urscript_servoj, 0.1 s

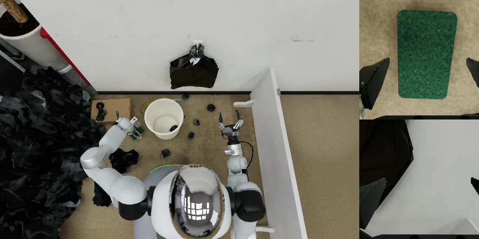R joints -90 83 37 112 -30 23 3, 464 -232 468, 97 14 20, -1 -79 61, 100. L joints 25 -47 41 -55 -32 36 28, 445 372 31, 9 -8 -99, -67 -74 0, 93. Camera 36 40 1557, 33 0 -95, 1 -100 0
servoj([-1.5717, 1.4506, 0.6487, 1.9594, -0.5255, 0.4012, 0.0531]) # right
rq_move(0) # right
servoj([0.4290, -0.8192, 0.7122, -0.9569, -0.5620, 0.6215, 0.4907]) # left
rq_move(18) # left

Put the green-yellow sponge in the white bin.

servoj([0.4140, -0.8594, 0.7430, -0.8759, -0.5328, 0.5779, 0.5207]) # left
rq_move(38) # left
